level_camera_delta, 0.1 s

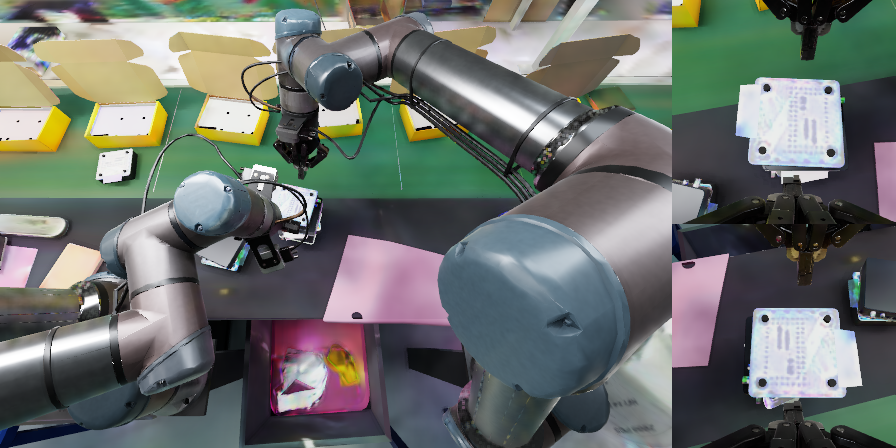R -85 584 384, -7 95 -30, -97 0 24, 0. L -130 586 246, 7 95 30, 97 1 -23, 0. Camera 750, 0 92 39, 100 0 0

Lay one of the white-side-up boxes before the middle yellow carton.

R501523502499501500499 L499522505500501500499
